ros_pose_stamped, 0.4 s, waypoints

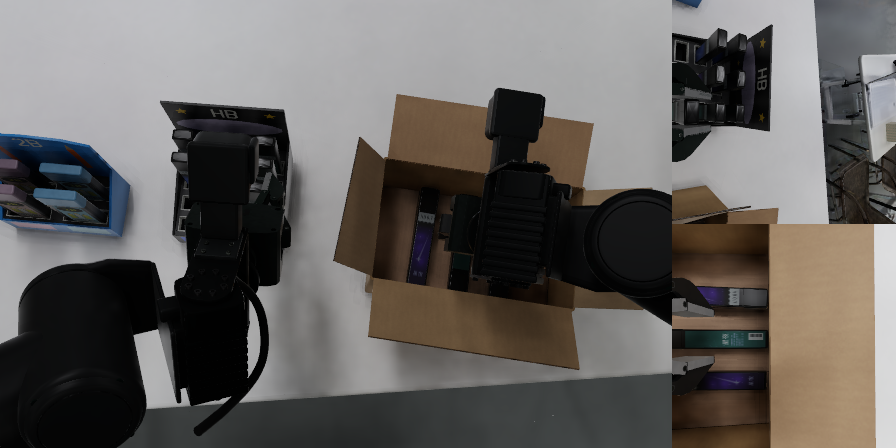R 490 -128 85, 19 -3 -98, -16 -99 -1, 35. L 514 106 176, 70 -5 -71, -7 -100 0, 23. Camera 326 28 803, 24 -1 -97, 0 -100 0
right_pose: {position: {x: 0.4896, y: -0.1278, z: 0.0848}, orientation: {x: 0.992, y: -0.081, z: 0.095, w: 0.005}}
right_gripper: {position: 0.0349}
left_pose: {position: {x: 0.5138, y: 0.1059, z: 0.1759}, orientation: {x: 0.924, y: -0.035, z: 0.381, w: 0.013}}
left_gripper: {position: 0.0226}

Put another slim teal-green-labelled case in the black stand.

right_pose: {position: {x: 0.4916, y: -0.1278, z: 0.0708}, orientation: {x: 0.993, y: -0.076, z: 0.095, w: 0.001}}
right_gripper: {position: 0.0343}
left_pose: {position: {x: 0.5238, y: 0.1059, z: 0.1719}, orientation: {x: 0.923, y: -0.037, z: 0.383, w: 0.016}}
left_gripper: {position: 0.0093}
